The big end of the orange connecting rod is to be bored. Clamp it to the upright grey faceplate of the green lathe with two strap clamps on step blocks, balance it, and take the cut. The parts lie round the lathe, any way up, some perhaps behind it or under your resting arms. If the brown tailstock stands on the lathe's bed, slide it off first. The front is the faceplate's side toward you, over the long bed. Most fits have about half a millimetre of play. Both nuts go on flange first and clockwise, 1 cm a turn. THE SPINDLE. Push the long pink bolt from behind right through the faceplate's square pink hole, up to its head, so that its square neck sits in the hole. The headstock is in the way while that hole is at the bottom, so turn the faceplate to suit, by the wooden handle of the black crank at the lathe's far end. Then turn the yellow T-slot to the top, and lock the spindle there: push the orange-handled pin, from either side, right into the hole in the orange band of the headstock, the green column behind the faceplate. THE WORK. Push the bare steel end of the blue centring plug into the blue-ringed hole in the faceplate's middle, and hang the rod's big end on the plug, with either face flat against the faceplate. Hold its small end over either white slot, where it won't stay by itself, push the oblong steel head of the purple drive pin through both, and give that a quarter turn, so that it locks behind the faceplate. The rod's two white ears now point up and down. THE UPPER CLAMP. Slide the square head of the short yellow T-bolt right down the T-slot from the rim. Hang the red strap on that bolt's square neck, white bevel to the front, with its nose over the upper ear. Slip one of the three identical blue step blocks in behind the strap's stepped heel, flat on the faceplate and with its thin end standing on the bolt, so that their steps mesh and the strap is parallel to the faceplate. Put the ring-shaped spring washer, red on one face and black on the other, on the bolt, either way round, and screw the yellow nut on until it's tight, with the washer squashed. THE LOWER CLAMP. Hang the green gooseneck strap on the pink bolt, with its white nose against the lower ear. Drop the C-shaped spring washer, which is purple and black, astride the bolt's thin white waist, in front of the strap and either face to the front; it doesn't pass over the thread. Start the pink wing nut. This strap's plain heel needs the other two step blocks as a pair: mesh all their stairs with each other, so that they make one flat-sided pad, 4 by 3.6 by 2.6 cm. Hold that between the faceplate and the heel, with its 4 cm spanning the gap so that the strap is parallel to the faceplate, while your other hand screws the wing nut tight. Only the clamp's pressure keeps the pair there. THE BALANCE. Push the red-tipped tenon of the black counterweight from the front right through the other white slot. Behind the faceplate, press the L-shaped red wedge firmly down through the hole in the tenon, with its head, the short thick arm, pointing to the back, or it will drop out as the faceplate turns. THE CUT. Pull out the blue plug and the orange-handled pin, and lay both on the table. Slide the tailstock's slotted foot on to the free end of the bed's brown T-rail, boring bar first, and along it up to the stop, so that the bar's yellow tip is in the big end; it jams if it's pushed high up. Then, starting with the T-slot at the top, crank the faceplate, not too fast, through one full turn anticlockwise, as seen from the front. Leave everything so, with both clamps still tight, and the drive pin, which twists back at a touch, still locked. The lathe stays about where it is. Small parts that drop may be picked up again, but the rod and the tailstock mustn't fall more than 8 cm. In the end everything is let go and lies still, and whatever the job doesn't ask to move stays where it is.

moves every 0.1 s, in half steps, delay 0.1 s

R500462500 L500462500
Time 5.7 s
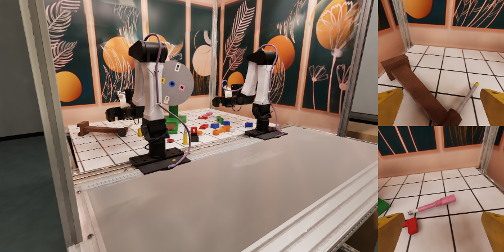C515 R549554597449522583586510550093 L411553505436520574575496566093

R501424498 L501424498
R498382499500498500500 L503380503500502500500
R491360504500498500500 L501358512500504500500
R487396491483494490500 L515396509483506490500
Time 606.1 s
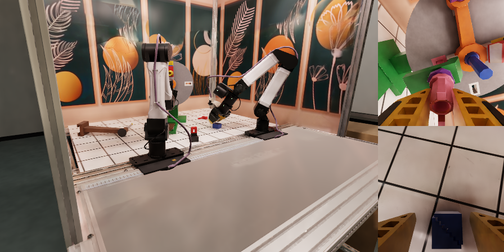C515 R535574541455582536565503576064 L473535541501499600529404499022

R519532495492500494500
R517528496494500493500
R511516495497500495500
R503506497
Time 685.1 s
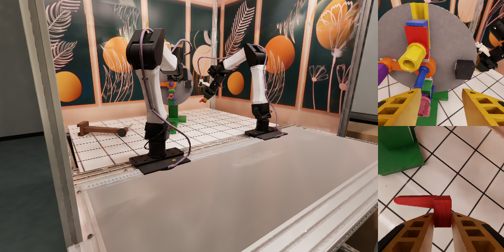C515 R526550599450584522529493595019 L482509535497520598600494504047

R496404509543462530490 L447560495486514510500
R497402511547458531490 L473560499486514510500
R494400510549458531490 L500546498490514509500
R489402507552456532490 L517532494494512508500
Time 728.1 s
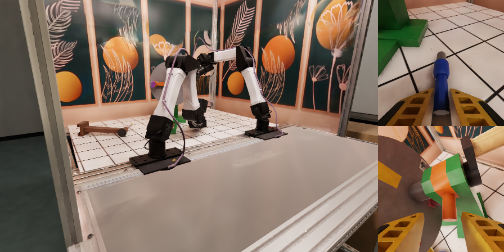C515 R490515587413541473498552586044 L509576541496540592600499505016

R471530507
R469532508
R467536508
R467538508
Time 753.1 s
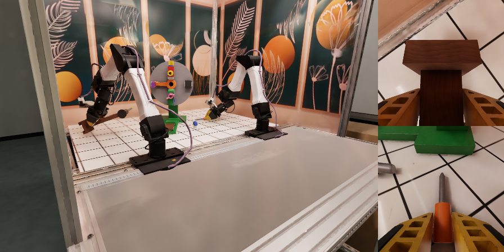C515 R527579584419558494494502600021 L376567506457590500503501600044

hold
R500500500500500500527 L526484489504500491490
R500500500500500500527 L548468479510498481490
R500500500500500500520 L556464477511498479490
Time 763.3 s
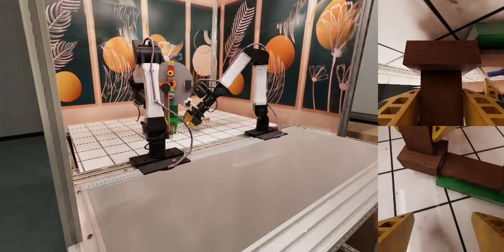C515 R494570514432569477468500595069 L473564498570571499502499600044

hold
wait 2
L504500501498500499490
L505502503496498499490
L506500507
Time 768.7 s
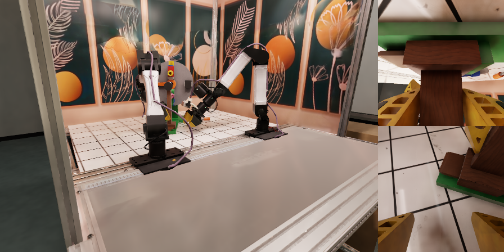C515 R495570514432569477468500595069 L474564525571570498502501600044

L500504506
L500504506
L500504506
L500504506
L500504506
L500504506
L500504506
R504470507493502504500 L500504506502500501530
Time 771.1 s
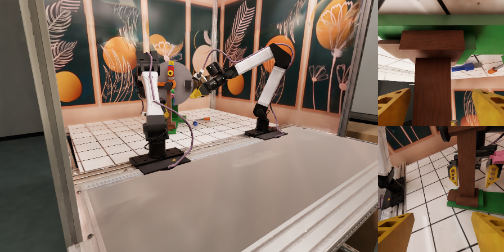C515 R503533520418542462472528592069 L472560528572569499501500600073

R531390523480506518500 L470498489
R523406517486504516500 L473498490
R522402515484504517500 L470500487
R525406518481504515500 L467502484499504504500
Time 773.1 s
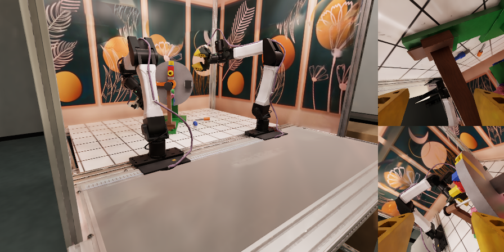C515 R504487558405507468486579559069 L457546518566572524508462592078

R491464568485504506500 L478456495544506518500
R484468589481506505500 L477448491548504519500
R491476568487506505500 L478454493542504518500
R492482566486506503500 L478452495542504520500
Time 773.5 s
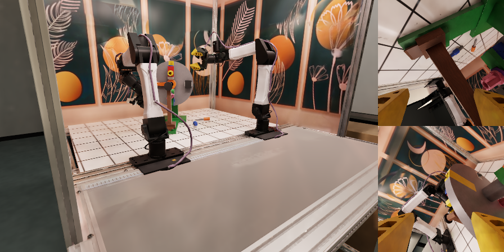C515 R500486568405505469489587548069 L455541517564570533510450586078

R493482570487506505500 L480456493544504520500
R487482588485506504500 L480450487547504521500
R494486572491506504500 L482456492542502518500
R493494570488506503500 L482454492543504522500
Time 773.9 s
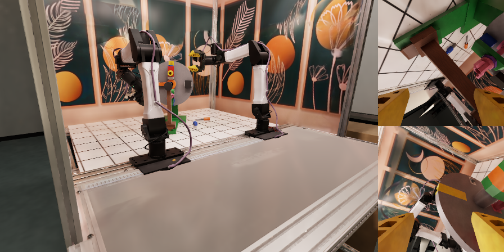C515 R497488578405503470491592537069 L455536515562567541512440579078

R495498569486506503500 L483456490545504522500
R491500585485506504500 L482452486547504523500
R498498571490506502500 L483458490543502522500
R498506571488506503500 L485456489543504524500
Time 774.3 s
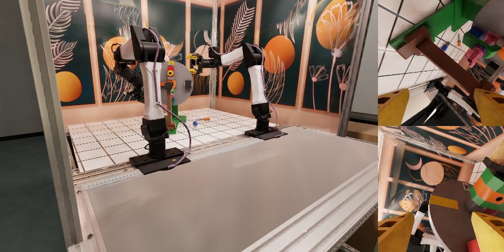C515 R495492588404501471494596526069 L454531512559564549514431571078

R497508569488504503500 L486458487545504524500
R492514581486504503500 L485454483548502527500
R498510566490506502500 L484462487541502524500
R498518565488506501500 L486460487544502526500
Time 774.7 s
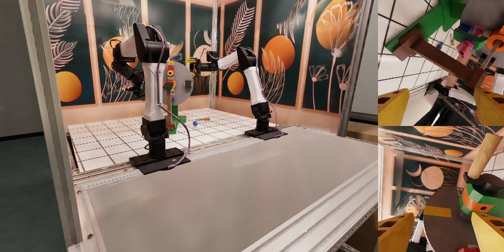C515 R492498598404500472496599515069 L454526509557559557517423562078

R497514561490506502500 L486464487544502526500
R494514566492506502500 L490466484544502526500
R497522563490506502500 L490462486542502528500
R504510548495506503500 L488468495536504526500
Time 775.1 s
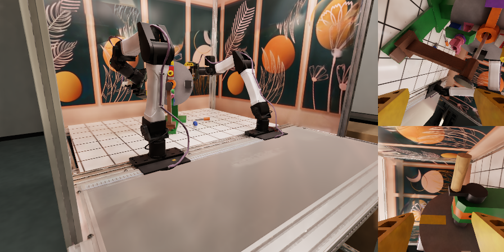C515 R490504605404500472498600505069 L454522506554554564521417552078

R501504537499506504500 L485478500528502522500
R496494532503506505500 L485486504523502519500
R493492531505506505500 L485490504521500517500
R491498529503506505500 L485490504519500518500
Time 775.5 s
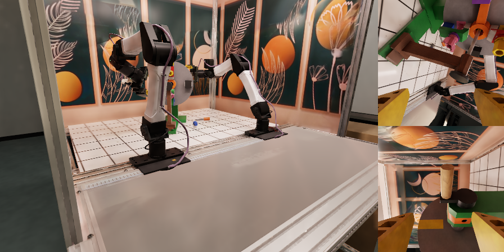C515 R489507608404499473499600499069 L455520505554551567523415547078

R490502527503506503500 L484492502519500518500
R490504527503506503500 L486488503517500516500
R491502529503506503500 L491490504514500513500
R490500527503506503500 L495492505508502508500
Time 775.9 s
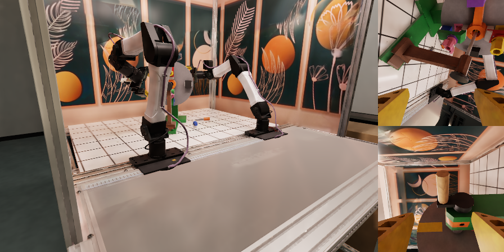C515 R487509611404499473500600496069 L453519505551550570527414542078

R491498523503506503500 L497498503505500505500
R495496520505506503500
R496492517505506505500
R496490516507506504500
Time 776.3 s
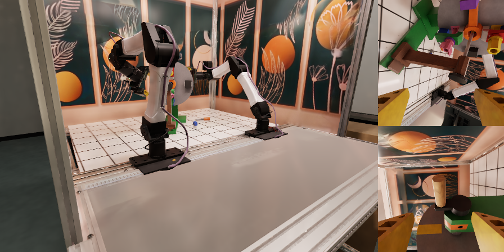C515 R487510612404499473500600495069 L453519506550549571530413539078

R498492515507506504500
R498492515507506504500
R498494515507506504500
R499494513505506503500
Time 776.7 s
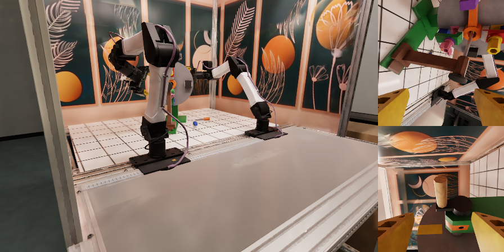C515 R486510612404498473500600495069 L453519506550549571531413539078

R501496510505506503500
R500498508
R501498506
hold
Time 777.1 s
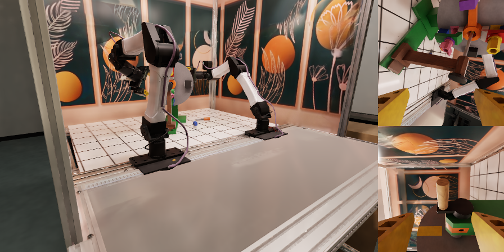C515 R486509613403498475498600497069 L453519506550549572531413539078

hold
hold
hold
R495502497
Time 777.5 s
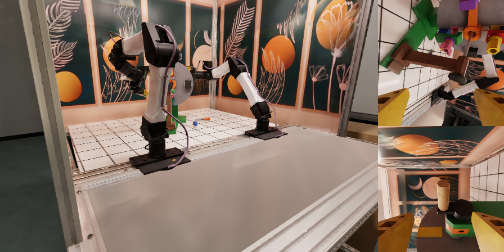C515 R486509614403498476498600498069 L453519506550549572530413539078

R489502497
R484502496
R480502495
R475500492
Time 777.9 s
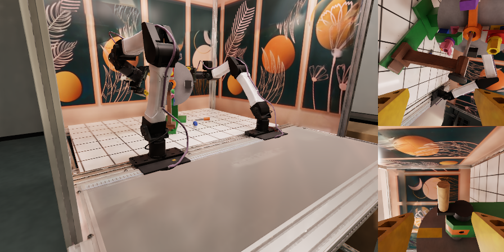C515 R486509614403498476498600498069 L453519506550549572530413539078

R472500489
R472502489
R473504490
R473506492
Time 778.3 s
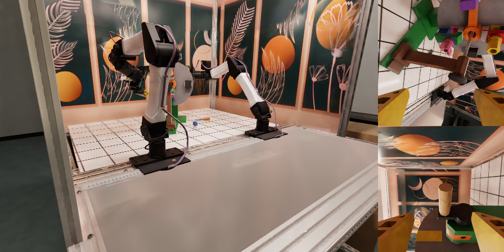C515 R483508613403497476497600499069 L453519506550549572530413539078

R474508494
R473508492
R473508492495498497500
R473510492495498497500
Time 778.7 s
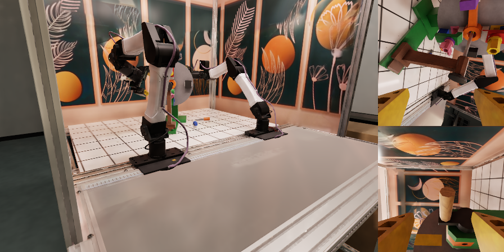C515 R480508613403496476496600501069 L453519506550549572530413539078

R473510490493498496500
R473510490493498496500
R475508490493498496500
R475508492493498496500
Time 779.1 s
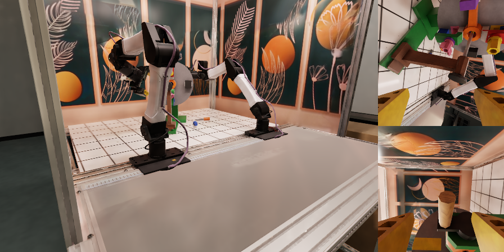C515 R477508612403496476496600501069 L453519506550549572530413539078

R475510492493500496500
R475510492492500494500
R473510490492498494500
R473510490493498496500
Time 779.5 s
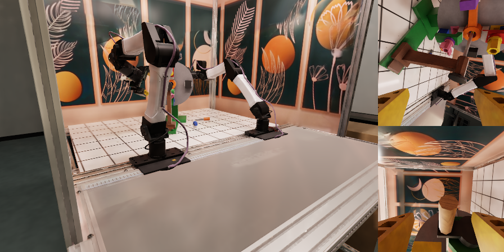C515 R474508611403496476496600501069 L453519506550549572530413539078

R480512493493498496500
R486514493492498494500
R491512496493500496500
R493508496495500495500
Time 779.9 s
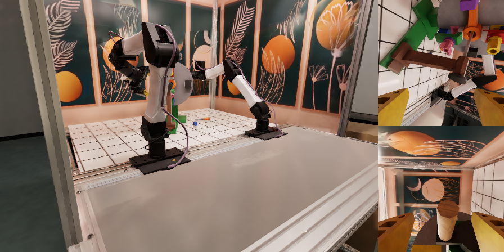C515 R472508611403496476496600500069 L453519506550549572530413539078

R493508496495498495500
R492508494495498495500
R492506494495498497500
R494506493
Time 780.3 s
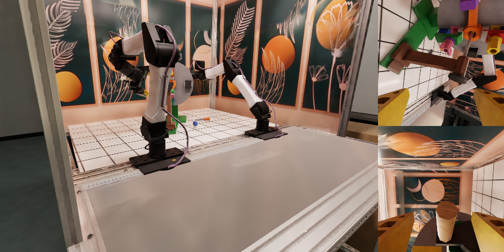C515 R472509611403497476497600499069 L453519506550549572530413539078

R497506497
R500506500
R500504502
R500504502
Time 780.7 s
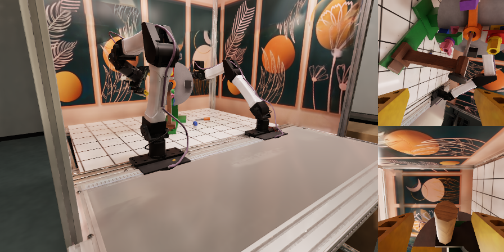C515 R471509610403497475497600499069 L453519506550549572530413539078

hold
hold
hold
hold
R502500501500500500460
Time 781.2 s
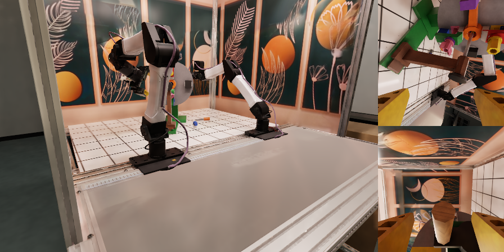C515 R471509610403497475498600498069 L453519506550549571530413539078

R502500501500500500460
R502500500500500500460
R502500500500500500479
R502498500500500500487
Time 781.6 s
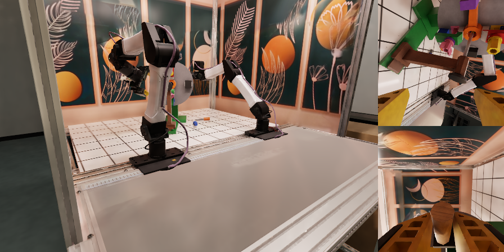C515 R471510610403497475498600498022 L453519506550549571530413539078

R502498500500500500489
R502498500500500500489
R502498500500500500489
hold
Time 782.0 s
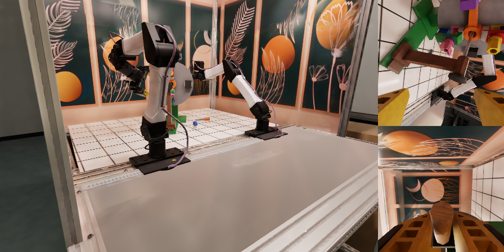C515 R471510610403497475498600498021 L453519506550549571530413539078

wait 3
R487504497500500498507
R474510494
R466516496497500497500
R458522498
R456530499495502497500
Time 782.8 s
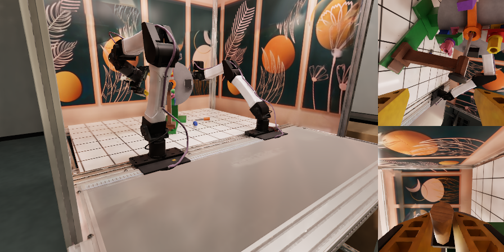C515 R470510610403498475498600498021 L453519506550549571530413539078

R455536501495502495500
R457544501493502496500
R457550501492502494500
R461560502492504492500
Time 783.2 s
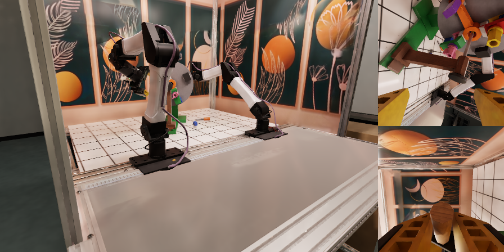C515 R466511610403497474498600498021 L453519506550549571530413539078

R466568503489502490500
R468572502489502490500
R469574502489502488500
R472576503487502489500
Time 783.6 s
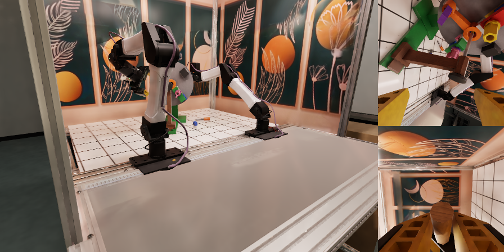C515 R464512610403497475498600498021 L453519506550549571530413539078

R474578503487500489500
R476582502487500489500
R476582504487500489500
R481584505487500489500
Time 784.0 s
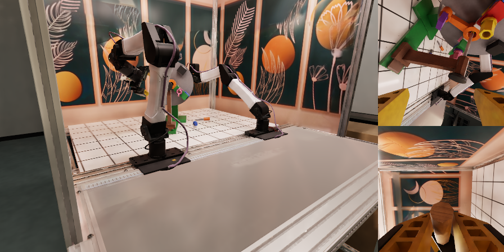C515 R462514610403497476497600497021 L453519506550549571530413539078

R483586504486500487500
R485582504486500487500
R486580503486500487500
R487578505486500487500
